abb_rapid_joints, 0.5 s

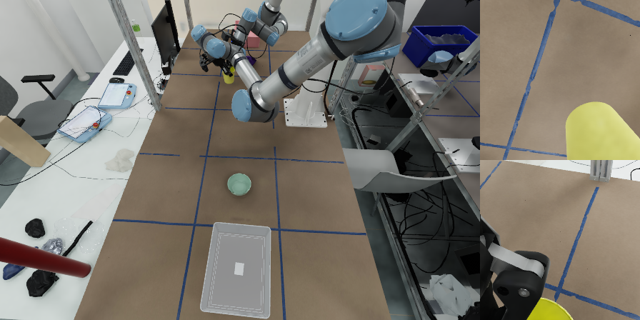R joints 35 -57 112 -81 94 52, 507 -94 260, 44 25 -86, 33 -94 -11, 35. L joints -45 -153 -74 -75 -150 -71, 483 -28 259, -44 -25 -86, 33 -94 11, 7. Camera 375 1119 1004, 3 -58 -82, -100 -4 0
T_ROB_R: MoveAbsJ [35.2,-56.9,111.8,-81.3,93.6,52.3], vmax, fine, tool0;
T_ROB_R: g_MoveTo 34.5;
T_ROB_L: MoveAbsJ [-45.2,-153.3,-74.5,-75.3,-150.2,-70.5], vmax, fine, tool0;
T_ROB_L: g_MoveTo 6.7;

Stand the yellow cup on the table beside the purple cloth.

T_ROB_R: MoveAbsJ [35.2,-56.8,111.3,-80.9,93.5,52.3], vmax, fine, tool0;
T_ROB_R: g_MoveTo 0.1;
T_ROB_L: g_MoveTo 0.0;
